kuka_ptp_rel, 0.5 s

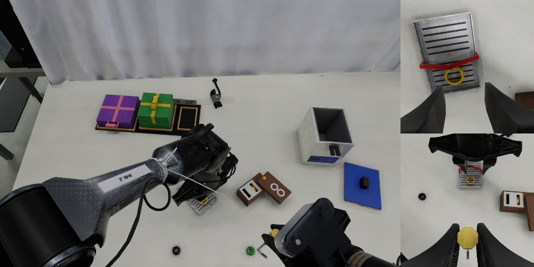R joints 53 56 -37 -11 36 16, 176 -97 215, 47 46 -75, 69 -72 -1, 14. L joints -43 121 -87 1 58 -83, 311 15 65, 5 -1 -100, 63 -77 4, 31. Camera 75 18 655, 56 3 -83, 5 -100 0

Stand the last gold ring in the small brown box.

R: GRIP(0.0)
L: PTP_REL {A1 0.33, A2 0.12, A3 -0.21, A4 -0.45, A5 0.38, A6 -0.92}
L: GRIP(31.5)
